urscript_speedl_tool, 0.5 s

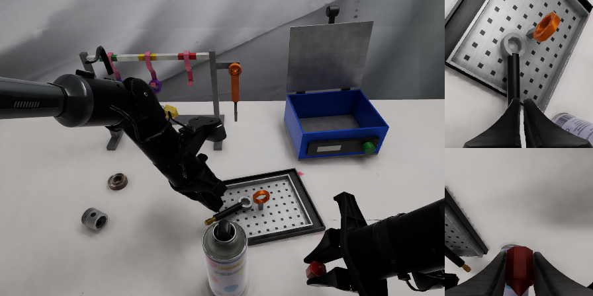R 111 402 182, -54 83 16, -3 16 -99, 21. L -36 415 313, 47 88 -9, 62 -40 -68, 4. Camera 480, -3 68 73, 100 5 0

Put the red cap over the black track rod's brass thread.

speedl(in_tool([0.000, 0.001, 0.000, 0.00, 0.00, 0.02]), a=5) # right
rq_move(229) # right
speedl(in_tool([0.047, 0.007, 0.007, 0.40, -0.19, 0.19]), a=5) # left
rq_move(203) # left
